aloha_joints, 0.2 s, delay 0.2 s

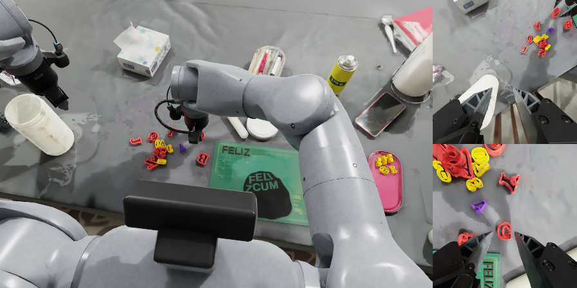R joints -8 -97 -35 -53 55 46 41, 426 77 22, 0 0 -100, 100 1 0, 38. L joints -60 -41 91 -96 -79 44 -39, 369 403 217, 0 0 -100, -61 -79 -1, 38. Camera 5 -28 864, 42 5 -90, 12 -99 0
[-1.055, -0.721, 1.587, -1.669, -1.378, 0.761, -0.688, 0.46, -0.134, -1.700, -0.614, -0.924, 0.960, 0.799, 0.723, 0.46]

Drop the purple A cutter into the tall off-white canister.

[-0.807, -0.831, 1.324, -1.813, -1.624, 0.781, -0.368, 0.47, -0.073, -1.682, -0.624, -0.982, 1.041, 0.826, 0.698, 0.43]
